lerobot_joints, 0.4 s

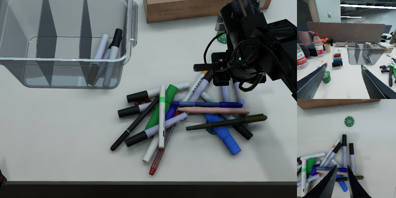R joints 20 111 89 -48 5 14, 431 -168 86, 33 3 -94, 8 -100 0, 26. L joints -1 2 1 2 0 0, 250 300 178, 100 -1 -1, -1 -100 0, 88. Camera 0 1 847, 44 -1 -90, 2 -100 2
{"right_j1.pos": 20.0, "right_j2.pos": 110.8, "right_j3.pos": 89.4, "right_j4.pos": -47.6, "right_j5.pos": 5.3, "right_j6.pos": 14.2, "right_grip.pos": 30, "left_j1.pos": -0.7, "left_j2.pos": 1.9, "left_j3.pos": 1.3, "left_j4.pos": 2.5, "left_j5.pos": -0.1, "left_j6.pos": 0.3, "left_grip.pos": 100}

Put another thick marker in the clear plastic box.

{"right_j1.pos": 19.7, "right_j2.pos": 112.8, "right_j3.pos": 83.0, "right_j4.pos": -39.4, "right_j5.pos": 5.2, "right_j6.pos": 14.0, "right_grip.pos": 29, "left_j1.pos": -0.7, "left_j2.pos": 1.9, "left_j3.pos": 1.3, "left_j4.pos": 2.5, "left_j5.pos": -0.1, "left_j6.pos": 0.3, "left_grip.pos": 100}
